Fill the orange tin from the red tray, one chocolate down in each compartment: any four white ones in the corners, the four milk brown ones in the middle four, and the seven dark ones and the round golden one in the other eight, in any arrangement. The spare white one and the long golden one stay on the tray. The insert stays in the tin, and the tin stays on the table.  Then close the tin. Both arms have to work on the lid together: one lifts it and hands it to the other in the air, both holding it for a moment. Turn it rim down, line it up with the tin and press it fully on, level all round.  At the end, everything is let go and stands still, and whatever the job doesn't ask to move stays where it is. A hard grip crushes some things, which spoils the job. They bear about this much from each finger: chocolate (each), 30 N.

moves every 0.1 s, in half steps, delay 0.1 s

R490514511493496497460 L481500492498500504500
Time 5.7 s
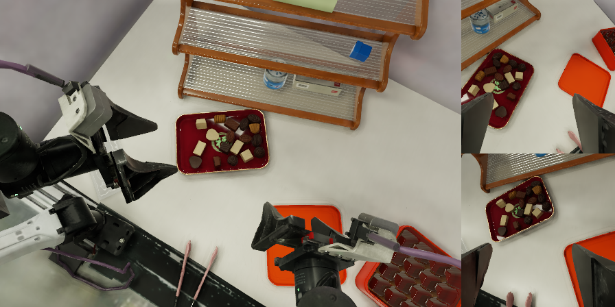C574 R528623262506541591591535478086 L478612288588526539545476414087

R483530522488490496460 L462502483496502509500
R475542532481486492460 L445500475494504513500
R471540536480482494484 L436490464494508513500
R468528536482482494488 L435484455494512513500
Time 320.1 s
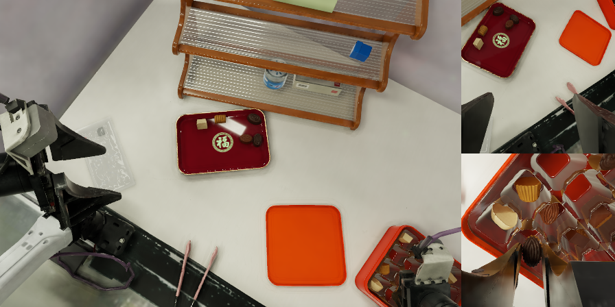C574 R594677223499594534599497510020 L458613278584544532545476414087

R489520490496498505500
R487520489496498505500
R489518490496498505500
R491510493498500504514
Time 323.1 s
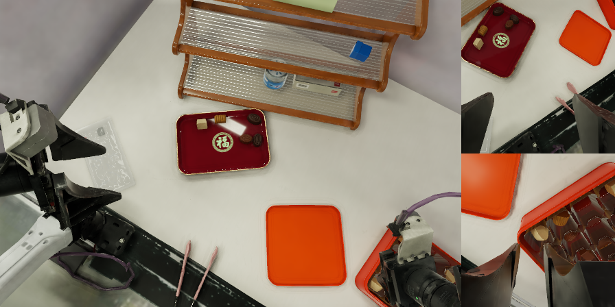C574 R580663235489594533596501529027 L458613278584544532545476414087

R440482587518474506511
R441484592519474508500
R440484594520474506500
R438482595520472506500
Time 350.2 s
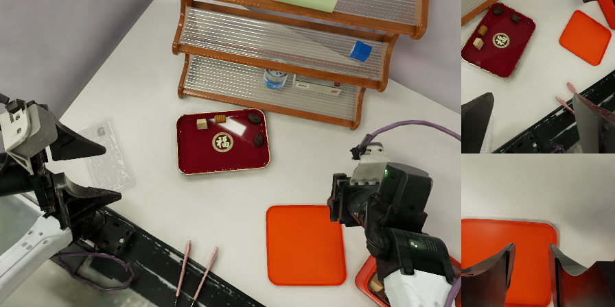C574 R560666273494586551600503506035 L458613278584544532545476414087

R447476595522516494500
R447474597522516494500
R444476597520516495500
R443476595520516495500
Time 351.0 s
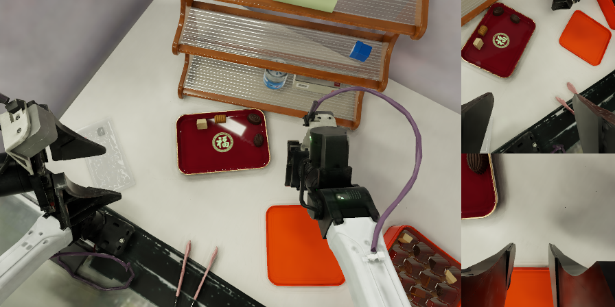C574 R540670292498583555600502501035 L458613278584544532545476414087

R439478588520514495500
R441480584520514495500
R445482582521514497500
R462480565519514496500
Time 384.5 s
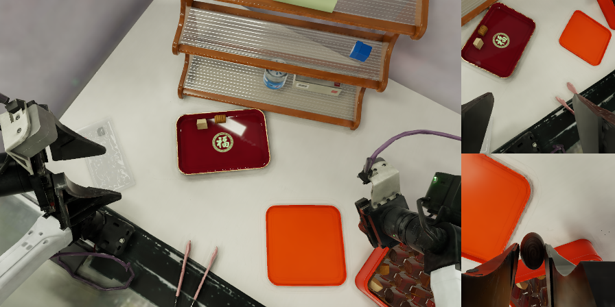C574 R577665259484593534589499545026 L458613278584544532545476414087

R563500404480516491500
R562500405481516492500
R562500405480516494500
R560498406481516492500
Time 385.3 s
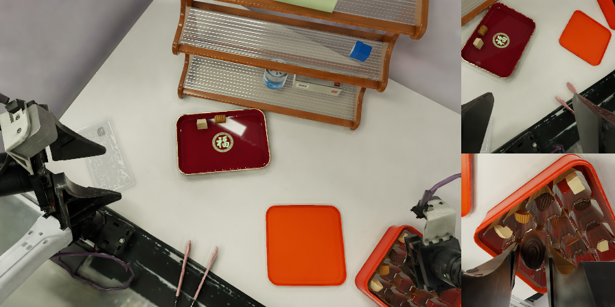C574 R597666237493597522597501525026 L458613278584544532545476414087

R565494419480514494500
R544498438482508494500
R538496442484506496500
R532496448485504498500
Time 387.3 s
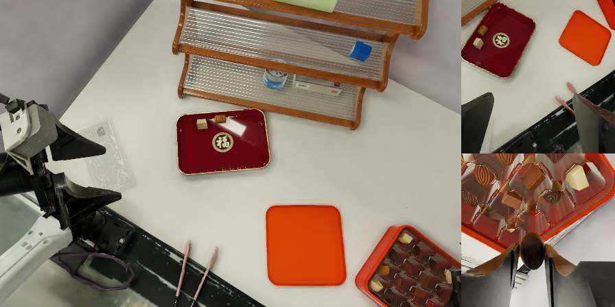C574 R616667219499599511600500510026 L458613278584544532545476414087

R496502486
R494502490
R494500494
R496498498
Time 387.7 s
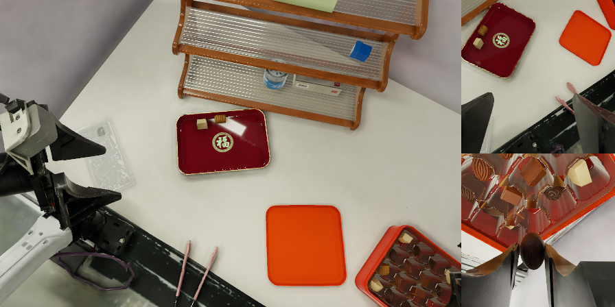C574 R615668217499600509599500511026 L458613278584544532545476414087

R497496499
R498494501
R501494502
R501494502
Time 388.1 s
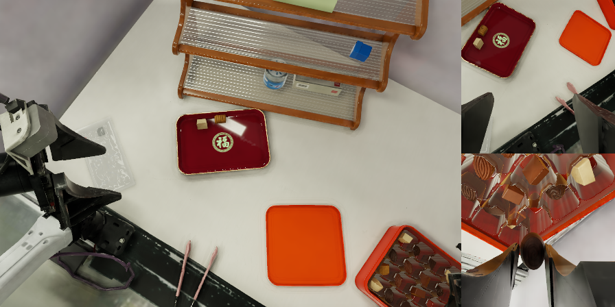C574 R615668217499600508599500511026 L458613278584544532545476414087

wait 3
R501504502
R501510502
R501512502
R500518500
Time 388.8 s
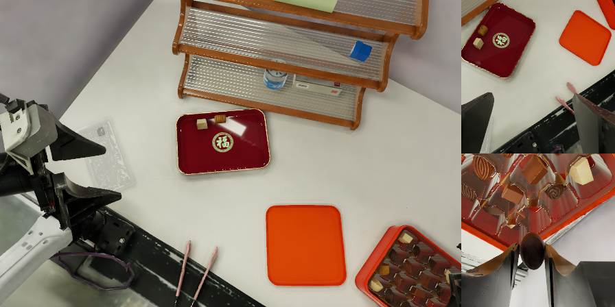C574 R615668217499600509599500511026 L458613278584544532545476414087

R500522500
R501520502
R501520502
R504522502
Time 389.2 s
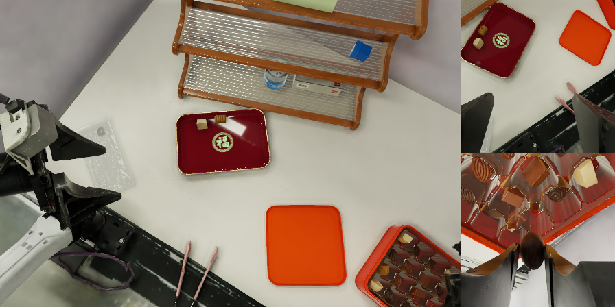C574 R615670217499600509599500511026 L458613278584544532545476414087

R504522502
R501522502
R504524502
R501524502
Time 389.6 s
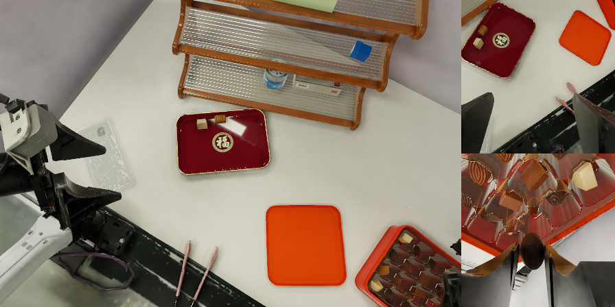C574 R615672217500600509599499511026 L458613278584544532545476414087

R501526502
R501528502
R501528502
R501530502
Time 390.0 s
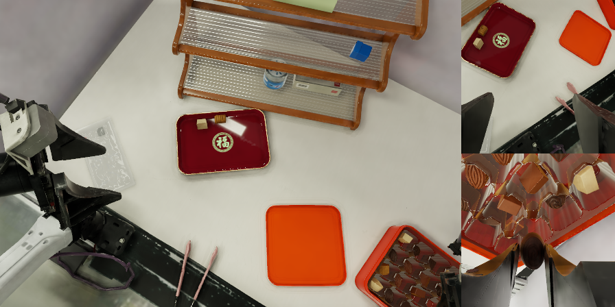C574 R615674217501600510599498511026 L458613278584544532545476414087

R501532502
R500530500
R500528500
R500524500
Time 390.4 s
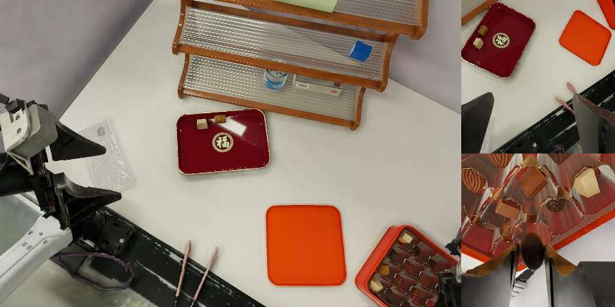C574 R615675217501599510599497511026 L458613278584544532545476414087

R500522500496500505500
R497522499497500507500
R497522499497500507500
R497520499497500507500
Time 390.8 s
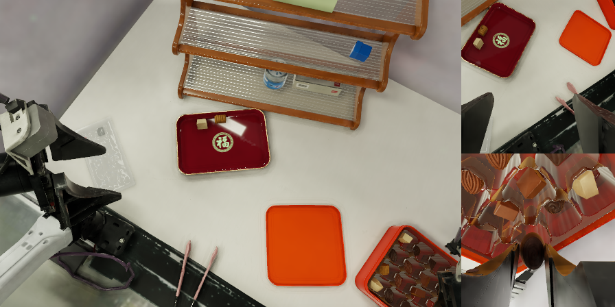C574 R616676217501599510599498511026 L458613278584544532545476414087

R497512499498500504514
R499504498498500501505
hold
R500498500500500500495
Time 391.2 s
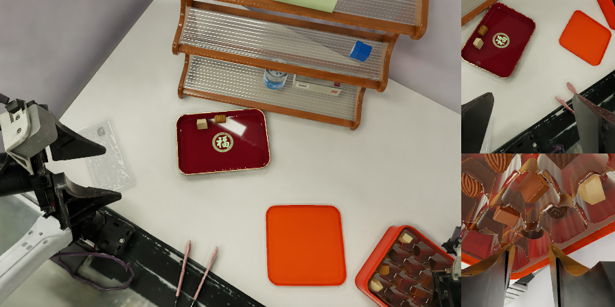C574 R615678217499600509599500511034 L458613278584544532545476414087

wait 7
R499488498
R499478498
R500466500
R503456501
R504436507
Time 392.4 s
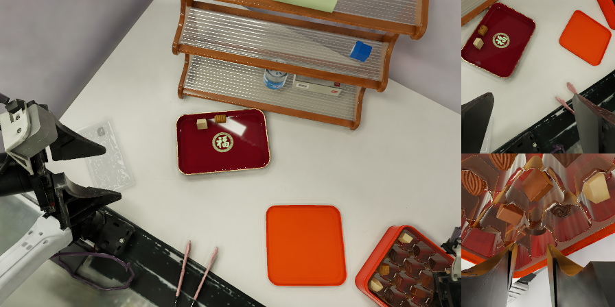C574 R614678217498600508599502511031 L458613278584544532545476414087

R503422510504500495500
R486420520506500494500
R470424527509502495500
R451434534510502497500
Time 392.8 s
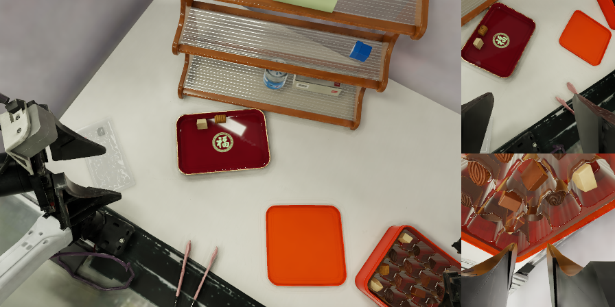C574 R615671217498600508599501511031 L458613278584544532545476414087

R444440543511502498500
R439450551515506498500
R437458554519508500500
R429472561526510501500
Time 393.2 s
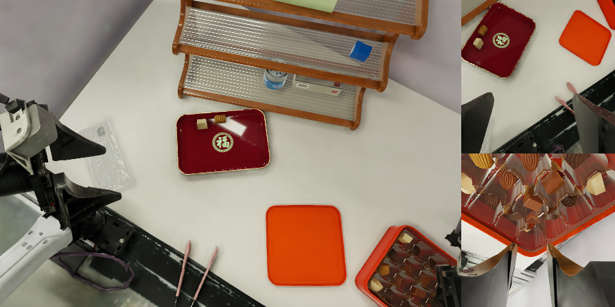C574 R608665222500599510599499511031 L458613278584544532545476414087

R420486565528512504500
R413502564529512506493
R418506573530512503493
R423506577532512502495
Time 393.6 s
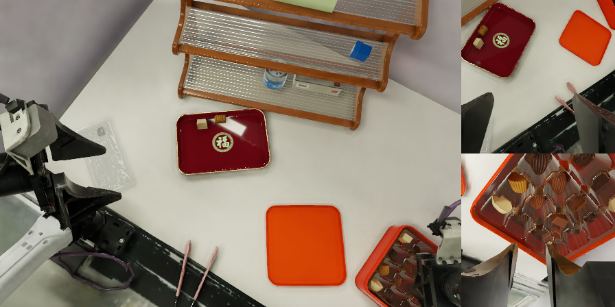C574 R596664229499598518600500508027 L458613278584544532545476414087

R425506580533512501500
R428510578531512500500
R430514577531512500500
R454508563526512501500
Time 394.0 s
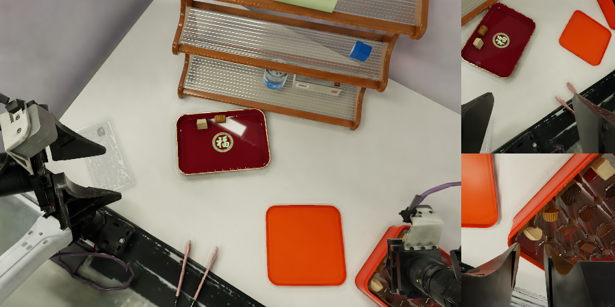C574 R584667237499596526600500506025 L458613278584544532545476414087

R462510558523510500500
R471510553521510499500
R468514552519506500500
R473510544516504500500
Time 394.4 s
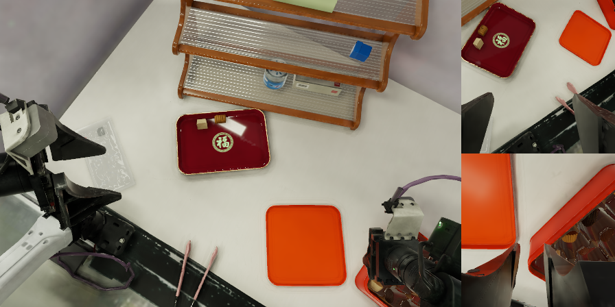C574 R578671242499595531600500503025 L458613278584544532545476414087

R482508539515506498500
R486510534512504497500
R488512531510504497500
R489510528510502497500
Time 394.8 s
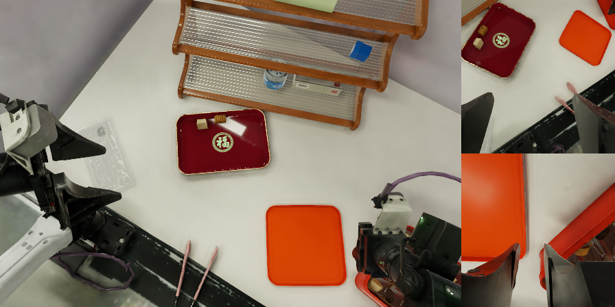C574 R574673245498594535600501502025 L458613278584544532545476414087

R490512527508502498500
R489514525506502499500
R489514525506502499500
R490512522506502499500
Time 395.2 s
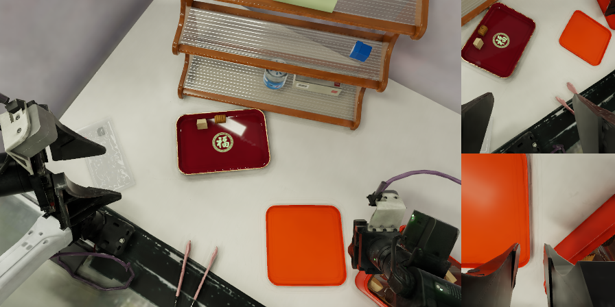C574 R573675247499593536600501502025 L458613278584544532545476414087

R494506520506502499500
R497502518506502499500
R499502517506500499500
R498502515
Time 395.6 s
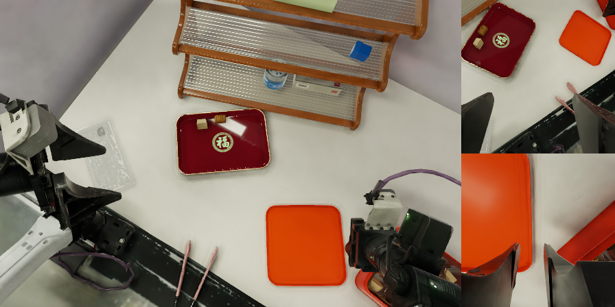C574 R572676248499593536600501501025 L458613278584544532545476414087

R498502515
R498502513
R498500508
hold
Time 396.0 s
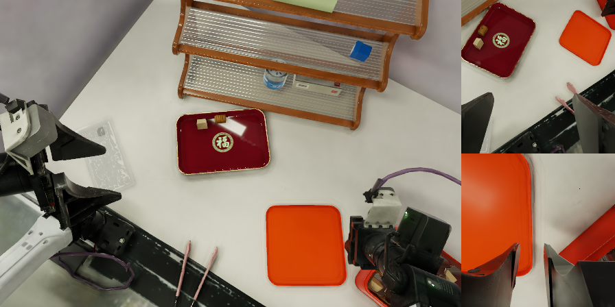C574 R572676249499593538600500501025 L458613278584544532545476414087

hold
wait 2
R499506498
R499512498
R499514498
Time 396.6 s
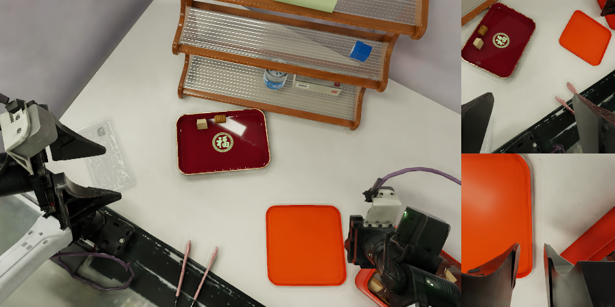C574 R572677249500592538600500501025 L458613278584544532545476414087

R498516501
R500516504
R500516504
R500516504
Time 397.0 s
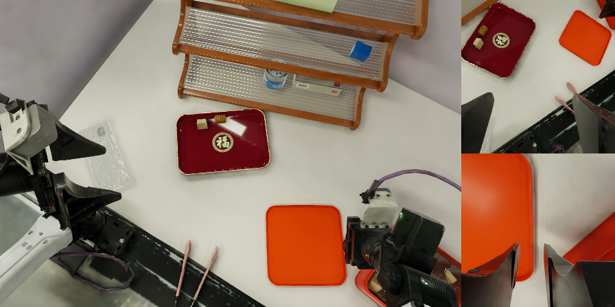C574 R571679249499593538600500501025 L458613278584544532545476414087

R500516504
R499516503
R499516503
R502516503
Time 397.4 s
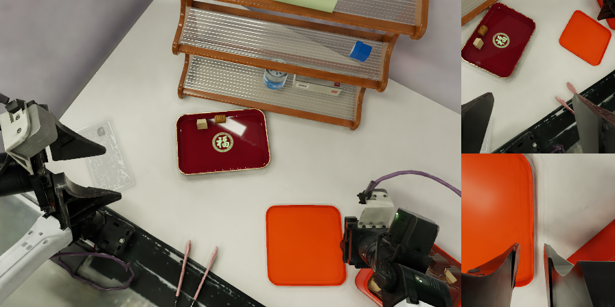C574 R571682249499593538600500501025 L458613278584544532545476414087

R502514503
R502516503
R502516503
R502518503
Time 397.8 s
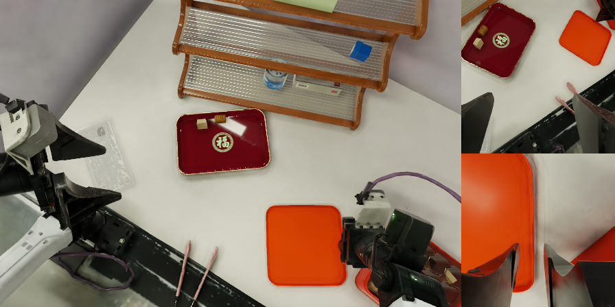C574 R571684249499593538600500501025 L458613278584544532545476414087

R502518503
R502518503
R503518505
R503518505
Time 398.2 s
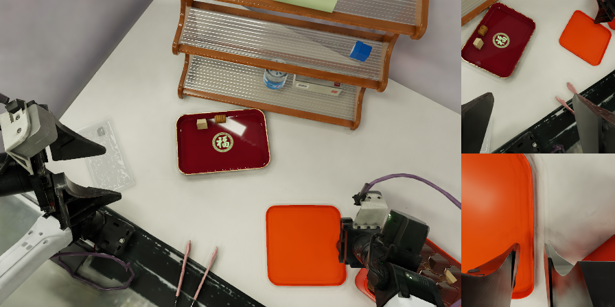C574 R571687249499593538600500501025 L458613278584544532545476414087

R503518505
R502518503
R503518505
R500500500
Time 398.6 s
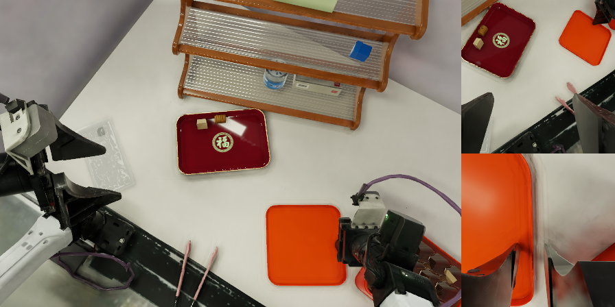C574 R571690249499592538600500501025 L458613278584544532545476414087

R500500500
R498500497
R500502496
R498500497498500501476
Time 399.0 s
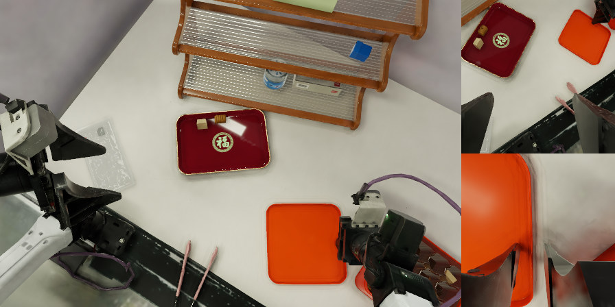C574 R571690250500592540600500501025 L458613278584544532545476414087

R500500496498500501476
R500502496498500501485
R500500496
R500502496
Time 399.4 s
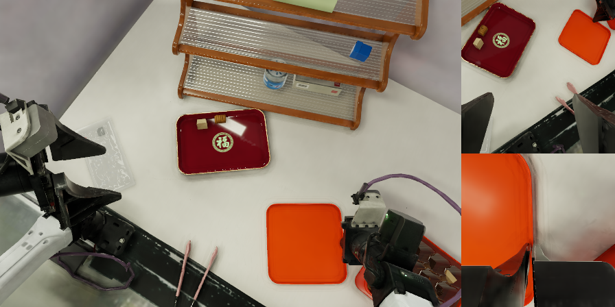C574 R571689250500592540600500501002 L458613278584544532545476414087

R500502496
R500502496
R500500496
R500500496
R500500496
R500500496
R500502496
R500502496
R500502496
hold
R500502496
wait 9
R499490498 L520496514496500498460
R499480498 L538494528491500493460
R501468502 L558492547487498489470
R503456505 L569492564484494489500
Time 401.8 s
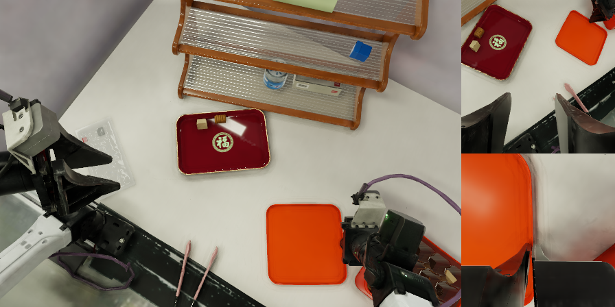C574 R571690249499592538600500501002 L461612278586543529543474413048

R507446515 L575492570483492487500
R509436527510500497499 L575486567485492483500
R513418537515500493499 L577486561487492482500
R517402544519500493499 L576486557488492479500
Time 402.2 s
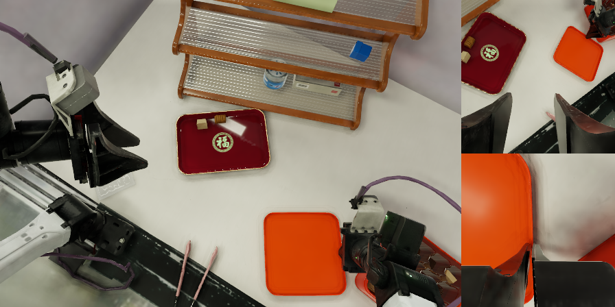C574 R569687245497595530600503501002 L471613287587543525542463417046

R521390546521500492499 L579488553486494480500
R521386543521502492499 L579492553486494480500
R529390548519500493499 L580492548486494480500
R538396552517500494499 L581496545486496480500
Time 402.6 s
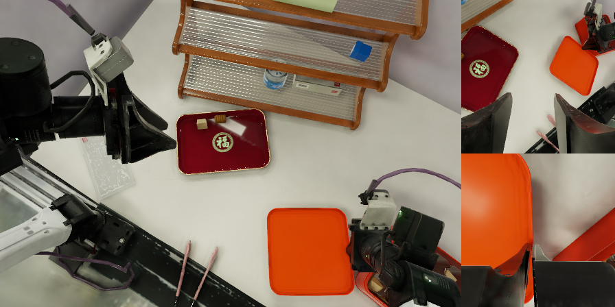C574 R570676247498595532600502501002 L482613294589539523541453421046

R554408563516500495499 L582498539486496480500
R563424570516500495499 L580496536485496479500
R562442572512498497499 L580498531485496479500
R558450573512498497499 L580502529483496480500
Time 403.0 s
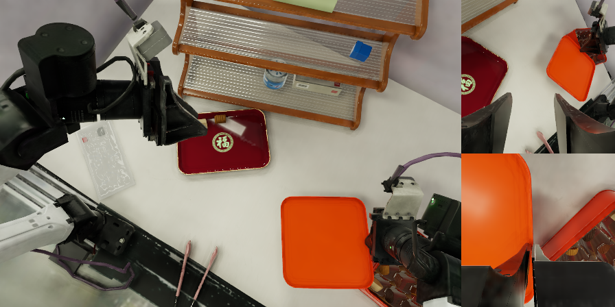C574 R577666252500594533600500499002 L493616300591536519538444427046

R557448575515496498499 L581506526483496480500
R559448579520496498499 L582506523483498480500
R559452579520496498499 L580510520483498480500
R558456577520496498499 L578510516483498480500
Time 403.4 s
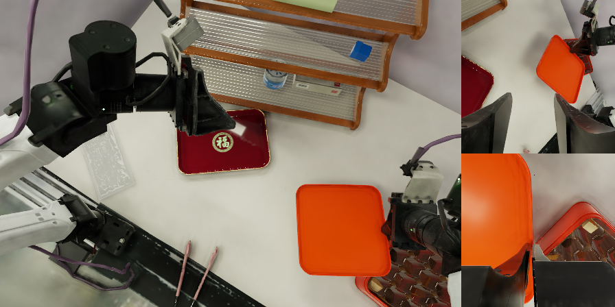C574 R585663258500595532600500499002 L505619303593532516534434433046

R558458577518496499499 L576512510483498480500
R558460577520496498499 L577512507483498480500
R557462575520498498499 L575514504481498481500
R556466574519498496499 L574518502481498481500
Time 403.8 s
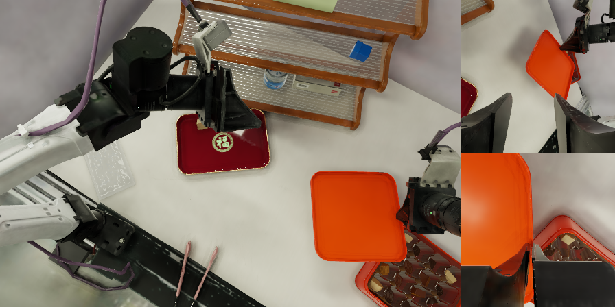C574 R593661265500595532600501499002 L516624305595528512529426440046

R555466572519496496499 L569520498480500482500
R556468574519496496499 L567522495480500482500
R555468572520496498499 L565522491480500482500
R554468570518498499499 L563522485480500479500
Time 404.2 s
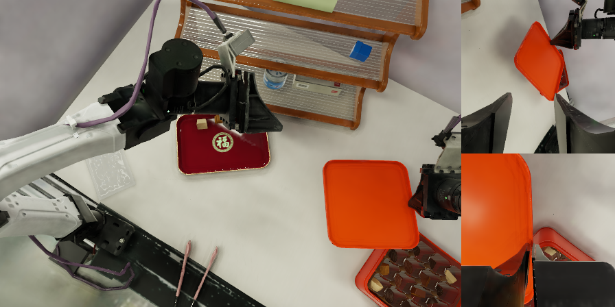C574 R601661272500595533600501499002 L526630304597524508525418448046

R539468556517498497499 L561522482479502480500
R524468544517498497499 L558522479479502480500
R511468531517498497499 L555522479480502482500
R510466532519498496499 L552522474480502482500
